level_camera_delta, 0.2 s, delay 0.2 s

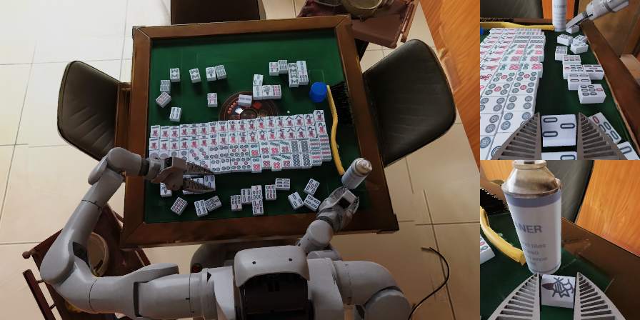R 372 1252 377, 52 61 59, 74 1 -67, 49. L -118 1229 420, 79 62 2, 4 -2 -100, 50. Camera 1284, -1 93 38, 100 1 0

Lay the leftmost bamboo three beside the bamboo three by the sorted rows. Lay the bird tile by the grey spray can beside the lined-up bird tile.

R500500500500500500487 L497508502501500500487
